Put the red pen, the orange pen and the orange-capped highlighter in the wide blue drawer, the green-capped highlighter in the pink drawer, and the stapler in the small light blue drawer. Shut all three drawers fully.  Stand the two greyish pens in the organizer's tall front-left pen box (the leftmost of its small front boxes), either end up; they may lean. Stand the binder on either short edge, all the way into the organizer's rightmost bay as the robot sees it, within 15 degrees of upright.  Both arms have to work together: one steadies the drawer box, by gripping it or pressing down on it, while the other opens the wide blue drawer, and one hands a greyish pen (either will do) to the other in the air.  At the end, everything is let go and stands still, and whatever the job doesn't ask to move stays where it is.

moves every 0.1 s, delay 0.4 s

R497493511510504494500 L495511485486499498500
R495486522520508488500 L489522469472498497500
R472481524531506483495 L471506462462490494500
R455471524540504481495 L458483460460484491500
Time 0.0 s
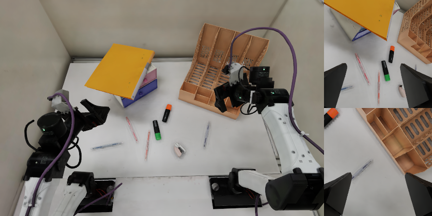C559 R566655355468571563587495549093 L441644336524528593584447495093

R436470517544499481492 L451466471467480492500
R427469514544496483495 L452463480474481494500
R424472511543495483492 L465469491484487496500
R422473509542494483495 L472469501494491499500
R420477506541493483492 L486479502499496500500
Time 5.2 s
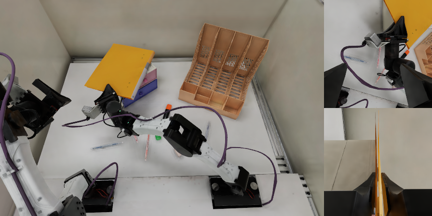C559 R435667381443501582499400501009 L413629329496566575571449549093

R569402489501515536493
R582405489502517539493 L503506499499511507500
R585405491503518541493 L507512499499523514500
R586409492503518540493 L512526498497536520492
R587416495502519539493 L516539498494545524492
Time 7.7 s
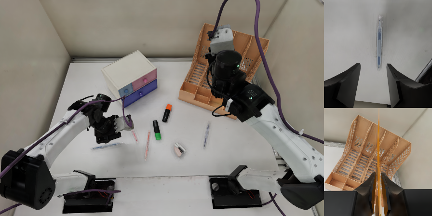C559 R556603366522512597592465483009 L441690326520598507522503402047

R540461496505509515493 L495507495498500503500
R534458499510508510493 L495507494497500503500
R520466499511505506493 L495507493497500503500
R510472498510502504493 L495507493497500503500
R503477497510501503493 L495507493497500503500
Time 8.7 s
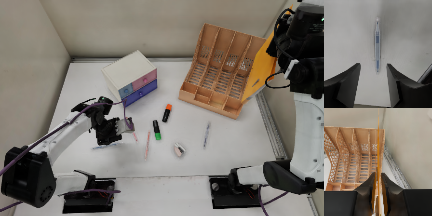C559 R589586361539525589592495461009 L441693326520598506521502402047

R502475498511501502493 L498502497
R502475498511501502493 L498501497
R502475498511501502493 L499501498
R502475498511501502493 L499501498
R502475498511501502493 L500500498
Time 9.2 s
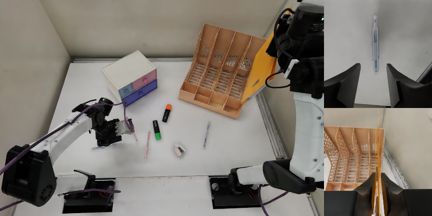C559 R589586361539526588592495461009 L440694324518598505521501402047

R502475498511501502493 L500500498
R502476498511501502493
R502477498510501502493 L500500498
R502481498508501502493
R502485497506501501493
R502488498505501501493
R502491499504501501493
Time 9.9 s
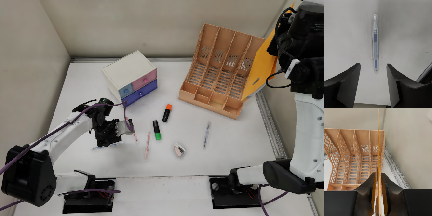C559 R589584362539524589592497461009 L440694324517598505521501402047

R502492499504501501493
R502492499504501501493
R502492499504501500493
R502492499504501500493
R502492499504501500493
R502492499504501500493
R502493499503501500493
R502494499
R502495498
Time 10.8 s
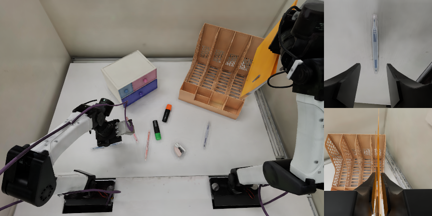C559 R589582361539521590592499461009 L440695324517599504521501402047

R502495498
R502495498
R502495498
R502495498
R502495498
R502495498
R502496499
R502496499
R502498499
R502499499
R502499499
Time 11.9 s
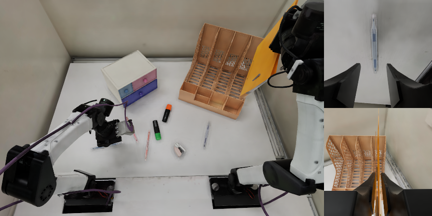C559 R589581361539520590592500461009 L440695324516599504521500402047

R502499499
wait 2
R503499510503498501493 L500500500
R504498522506496501493 L499501501
R509509536505496501493 L499501501
R510522548502495501493 L499501500
R512535555497495500493 L500500501
R515540558495496500493
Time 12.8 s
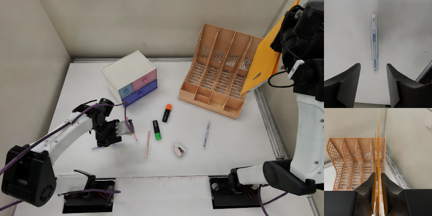C559 R590579362540517590591501460009 L440695324516599504521501402047

R515546557493496501493
R514551554491497501493
R510552543489496502493
R506551534489496503493
R504550526489496503493
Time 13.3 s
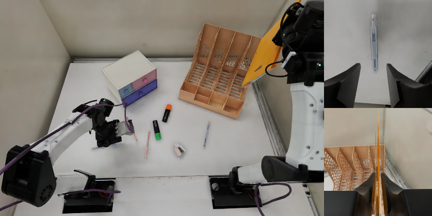C559 R598586375541516590590504458009 L440695324516599504521500402047

R503551522488497504493
R503551522487497505493
R503553523486497505493
R503553522484497506493
R503550520483497507493
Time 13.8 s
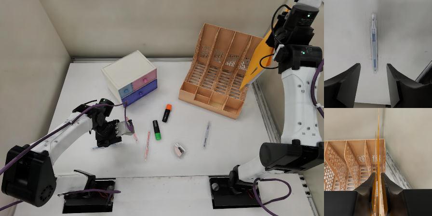C559 R604601387541527587590502457009 L440695324516599504521500402047

R503545518483497507493
R503539517484497508493
R503534516486498507493
R503533516487498507493
R503533516489498506493 L504508509504500498500
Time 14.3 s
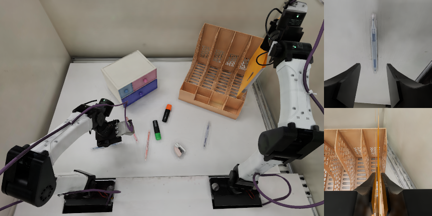C559 R607615395539540583591500458009 L440695324516599504521500402047

R503532516491498506493 L507516518507499497500
R503530514493498505493 L509528517507499497500
R502528513495498504493 L508538511504499498500
R500527511496499504493 L505536503501500499500
R499527510496499504493 L504530500500500499500
